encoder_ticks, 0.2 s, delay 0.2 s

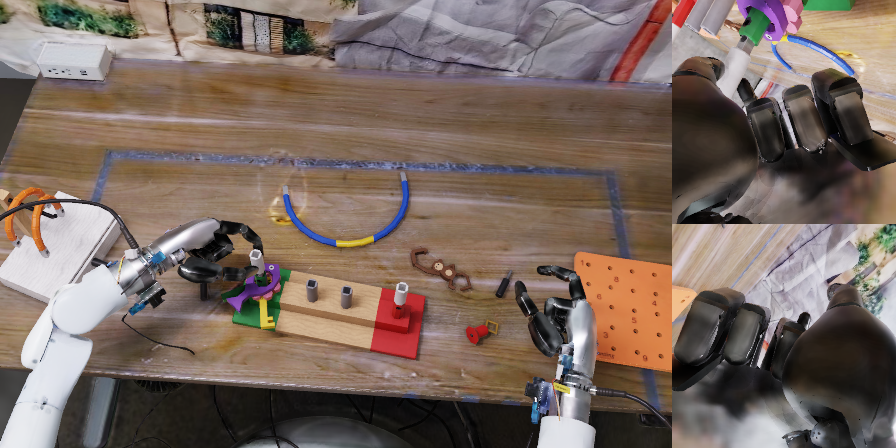R joints -92 -15 9 -114 -4 9 -15, 475 -304 167, 80 60 -8, -60 80 -2, 32, tips -2 -141 244, -1 -183 244, 9 -146 145, 33 -145 138, 48 -147 128. L joints 61 31 0 -88 4 -29 -38, 486 136 143, -11 -86 -49, 99 -13 1, 17, tips -34 155 229, -34 181 229, -13 155 133, 7 158 128, 24 168 121. Camera -8 -32 1105, 51 4 -86, 8 -100 0
999,1883,2145,746,2007,2150,1878,32,-2,-141,244,-1,-183,244,9,-146,145,33,-145,138,48,-147,128,2743,2401,2046,1043,2099,1718,1615,17,-34,155,229,-34,181,229,-13,155,133,7,158,128,24,168,121

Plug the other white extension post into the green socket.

999,1883,2145,746,2007,2150,1878,35,-1,-141,244,-1,-183,244,9,-146,145,33,-145,138,48,-147,128,2736,2396,2055,1077,2108,1691,1623,0,-34,155,229,-34,181,229,-13,155,133,7,158,128,24,168,121
